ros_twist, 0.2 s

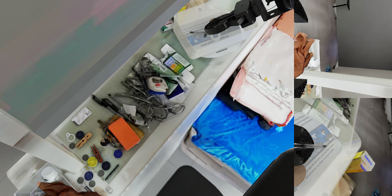R 386 -544 81, 59 42 -69, 39 -90 -22, 6. L 271 232 172, 96 -12 -25, -12 -99 1, 105. Camera 180 36 773, 26 -31 -91, -76 -65 0

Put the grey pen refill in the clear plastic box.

right_twist: {linear: {x: 0.000, y: -0.001, z: 0.001}, angular: {x: 0.01, y: -0.04, z: 0.01}}
right_gripper: {position: 0.017}
left_twist: {linear: {x: 0.000, y: 0.000, z: 0.000}, angular: {x: 0.00, y: 0.00, z: 0.00}}
left_gripper: {position: 0.105}
